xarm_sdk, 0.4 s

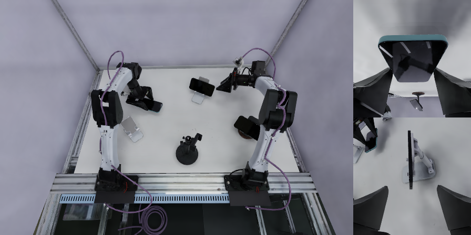R 499 -227 125, 36 90 -26, 78 -44 -43, 89. L 425 185 58, -9 -15 -98, 94 -34 -3, 70. Camera -127 5 847, 50 2 -87, 0 -100 -2
right.set_servo_cartesian([499.3, -227.5, 124.7, -120.6, -59.7, 4.9])
right.set_gripper_position(839)
left.set_servo_cartesian([425.3, 185.4, 58.4, -178.3, 9.8, 70.4])
left.set_gripper_position(660)

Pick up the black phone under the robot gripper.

right.set_servo_cartesian([475.9, -204.6, 192.8, -124.1, -65.7, 14.1])
right.set_gripper_position(849)
left.set_servo_cartesian([415.4, 180.0, 141.9, -185.8, 4.3, 78.1])
left.set_gripper_position(273)
